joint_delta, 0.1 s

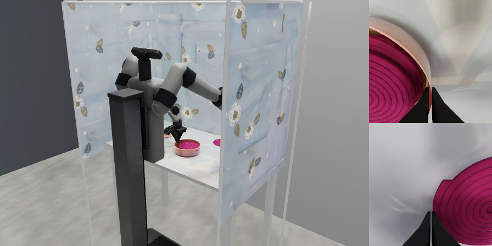R joints -49 17 -13 -13 -75 -38 -52, 494 -370 17, -1 -1 -100, 94 34 -1, 1. L joints -55 46 -82 -104 -52 -28 -56, 329 97 57, 1 -1 -100, 1 100 -1, 3. Camera -1073 -1116 852, 72 60 -34, 64 -77 0

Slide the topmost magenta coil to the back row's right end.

R502501503498502497498541 L501499499498500501500497
